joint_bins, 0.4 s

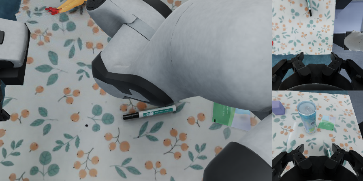R joints 50 18 -20 -125 -22 121 86, 455 -88 107, -6 -51 -86, -100 -3 8, 85. L joints 1 -41 0 -155 0 112 46, 322 255 295, -1 -1 -100, -100 0 1, 85. Camera 82 17 860, 40 0 -92, -1 -100 0

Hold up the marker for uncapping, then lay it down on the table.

117 102 131 92 156 175 91 254 128 128 128 128 128 128 128 255
